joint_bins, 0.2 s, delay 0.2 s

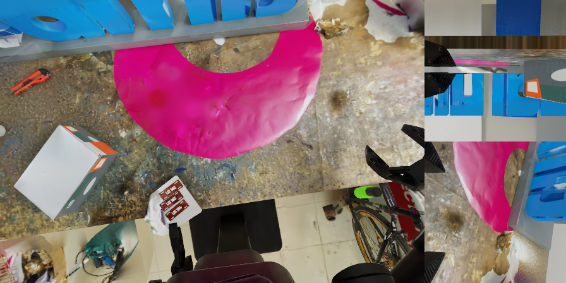R joints 34 -7 -60 -137 -5 40 74, 263 -450 159, 76 30 -58, 36 -93 0, 103. L joints 57 23 -45 -101 117 -47 -74, 58 166 35, 100 6 0, 0 0 100, 7. Camera 297 -47 852, 2 6 -100, -15 -99 -6

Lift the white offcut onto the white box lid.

128 128 128 128 128 128 128 255 135 135 133 109 135 119 127 0
